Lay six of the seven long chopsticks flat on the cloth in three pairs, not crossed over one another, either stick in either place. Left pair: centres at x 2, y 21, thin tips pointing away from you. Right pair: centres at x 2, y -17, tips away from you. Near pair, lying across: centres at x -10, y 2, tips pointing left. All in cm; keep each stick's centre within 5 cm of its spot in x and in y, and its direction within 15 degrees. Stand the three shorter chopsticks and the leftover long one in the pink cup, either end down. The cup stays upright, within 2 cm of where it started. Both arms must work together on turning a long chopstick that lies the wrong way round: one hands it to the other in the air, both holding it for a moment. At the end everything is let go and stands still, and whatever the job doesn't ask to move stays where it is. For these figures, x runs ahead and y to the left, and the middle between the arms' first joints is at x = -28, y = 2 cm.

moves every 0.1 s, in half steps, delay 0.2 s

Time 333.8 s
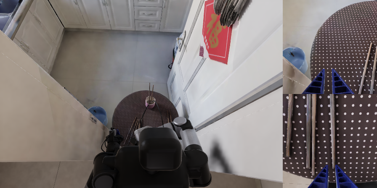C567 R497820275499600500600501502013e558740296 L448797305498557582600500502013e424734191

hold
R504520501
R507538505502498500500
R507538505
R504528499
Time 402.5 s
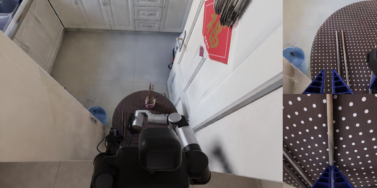C567 R476827301480597489593516466005e549732300 L448797305498557582600500502013e437736186

R502488502
R500474502
R498462500
R496454501
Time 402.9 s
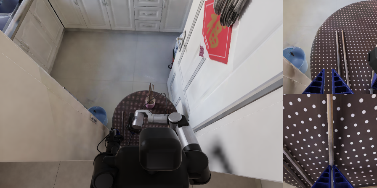C567 R476825301481598489593515466005e550731301 L448797305498557582600500502013e437736186

R498450500
R498470502
R496490501
hold
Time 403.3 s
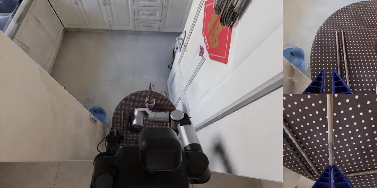C567 R476817302480597489593515467005e552727304 L448797305498557582600500502013e437736186

hold
R505498497498492502496
R511500494498482502496
R519500494498474502496
R523502493498468500496
